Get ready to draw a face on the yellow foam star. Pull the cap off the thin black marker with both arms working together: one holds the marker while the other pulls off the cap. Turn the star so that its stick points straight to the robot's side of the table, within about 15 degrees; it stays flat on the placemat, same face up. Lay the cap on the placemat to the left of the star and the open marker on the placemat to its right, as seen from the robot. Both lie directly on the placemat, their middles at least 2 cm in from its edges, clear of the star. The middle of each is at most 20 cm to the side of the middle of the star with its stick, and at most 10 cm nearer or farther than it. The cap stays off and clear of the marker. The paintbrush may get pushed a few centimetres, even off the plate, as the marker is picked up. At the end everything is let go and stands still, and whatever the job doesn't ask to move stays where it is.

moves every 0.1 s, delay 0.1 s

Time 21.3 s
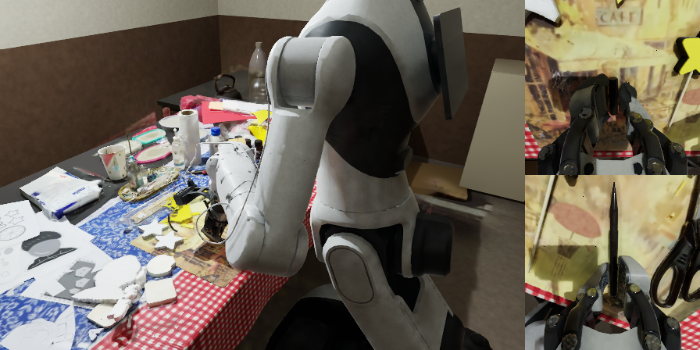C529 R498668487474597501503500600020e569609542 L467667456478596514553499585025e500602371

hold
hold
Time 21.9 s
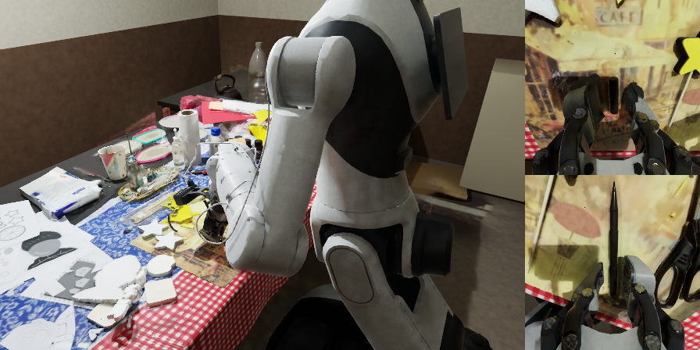C529 R498667487473596501503500600022e569609542 L467666456477596515553499585027e500602371

R500474503500499507500 L497474499504501505500
R499470506500497510500 L494470499506503508500
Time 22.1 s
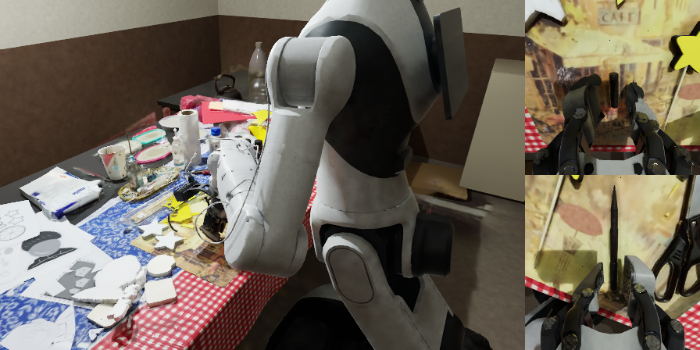C529 R498662487469595501502500600022e570608544 L466661456474595517553499585027e500600369

R500468508500496512500 L492469497507504510500e511491480
R500468510501495513500e526497509 L491469497508504510500e515490479
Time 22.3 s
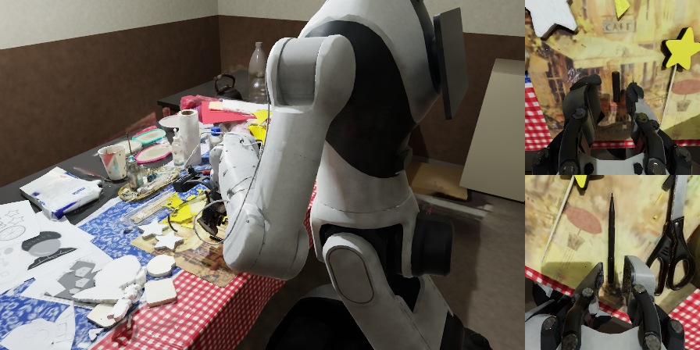C529 R497656489461592499499500600022e573607547 L464655455468592522556500583027e501598365

R500474509501496511500e525500504 L494475496506503508500
R503482504499498507500 L496482496504502506500
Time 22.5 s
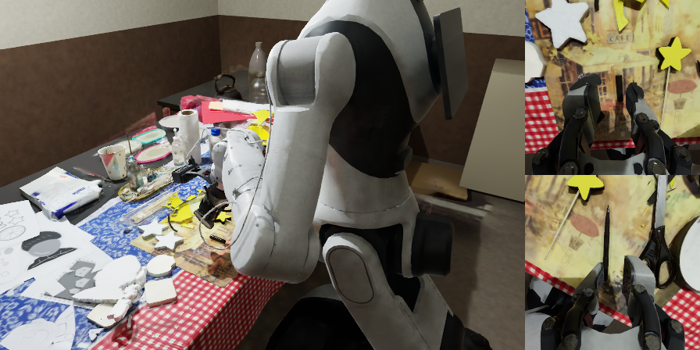C529 R497651490455589499497499600022e576607548 L463650455464589526557499582027e503597362

R502491502500499503500 L498491499502502503500
R501497501 L500497499e505500498
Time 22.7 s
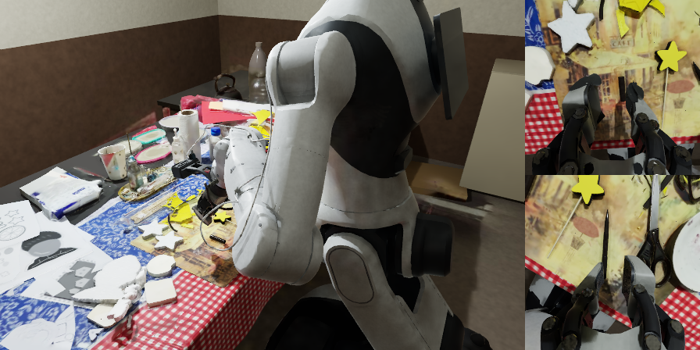C529 R497648491451587498495500600022e579607549 L462647454461587529559500581027e504595360

Le505502500
hold
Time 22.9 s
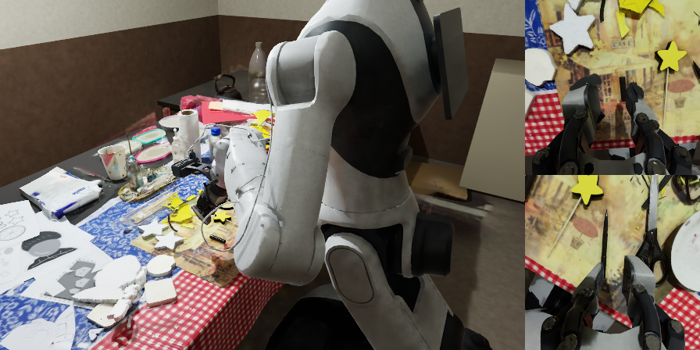C529 R497648491451587498496499600022e579607549 L462647454460587529559500581027e505595360

hold
hold
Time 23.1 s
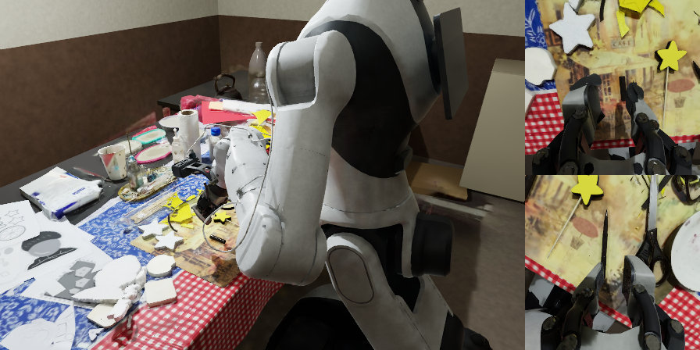C529 R497648492451587498496499600022e579607549 L462647454460587529559500581027e505595360

hold
hold
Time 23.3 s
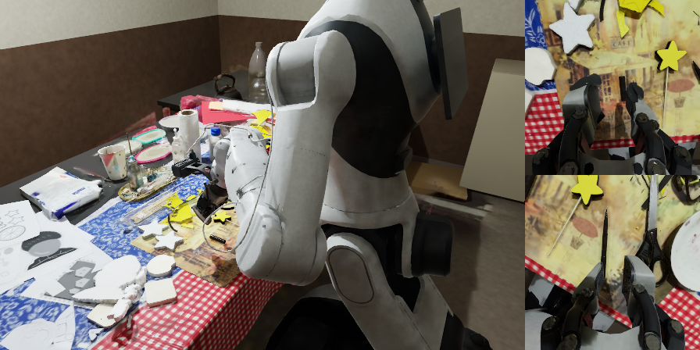C529 R497648491451587498495499600022e579606549 L462647454461587529559500581027e505595360

hold
hold
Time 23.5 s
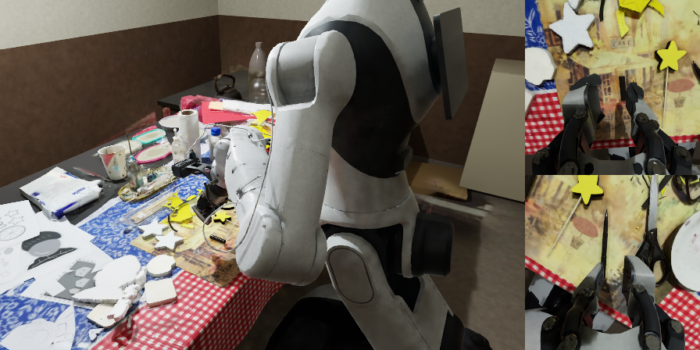C529 R497648491451587498495499600022e579606549 L462647454461587529559500581027e505595360

hold
hold
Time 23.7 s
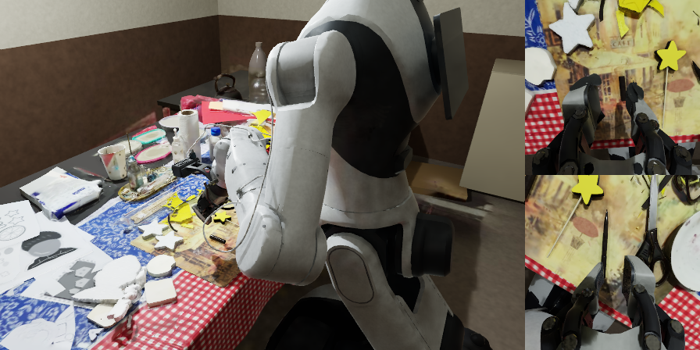C529 R497648491451587498495499600023e579606549 L462647454461587529559500581027e505595360

hold
hold
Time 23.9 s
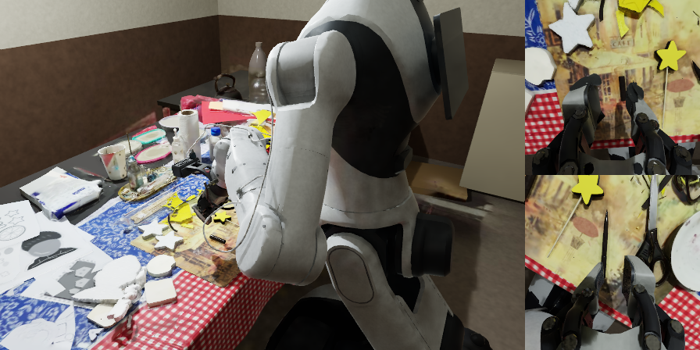C529 R497648491451587498495499600023e579606549 L462647454461587529559500581027e505595360

hold
hold
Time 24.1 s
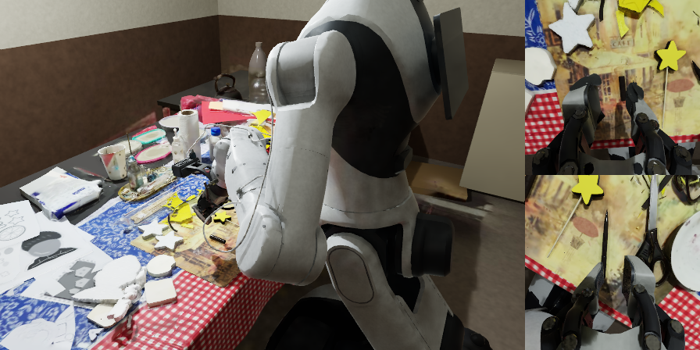C529 R497648491451587498495499600023e579606549 L462647454461587529559500581027e505595360

done
